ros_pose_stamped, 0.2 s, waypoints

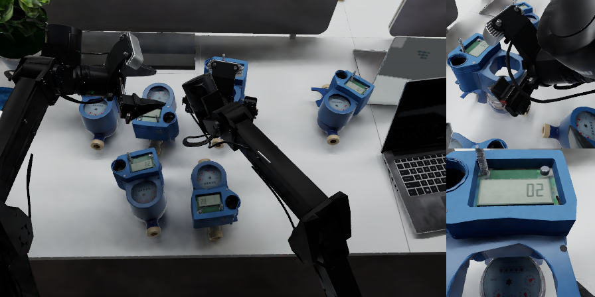R 551 -14 146, 77 -11 -63, -15 -99 -1, 87. L 483 129 263, 28 -86 -42, -94 -33 5, 87. Camera -1 0 871, 50 -2 -87, 3 -100 4
right_pose: {position: {x: 0.5510, y: -0.0142, z: 0.1460}, orientation: {x: 0.900, y: -0.070, z: 0.429, w: 0.026}}
right_gripper: {position: 0.0865}
left_pose: {position: {x: 0.4831, y: 0.1292, z: 0.2634}, orientation: {x: 0.695, y: -0.479, z: 0.424, w: 0.328}}
left_gripper: {position: 0.0871}

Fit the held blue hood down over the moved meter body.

right_pose: {position: {x: 0.5581, y: -0.0142, z: 0.1351}, orientation: {x: 0.900, y: -0.071, z: 0.429, w: 0.026}}
right_gripper: {position: 0.0661}
left_gripper: {position: 0.0877}
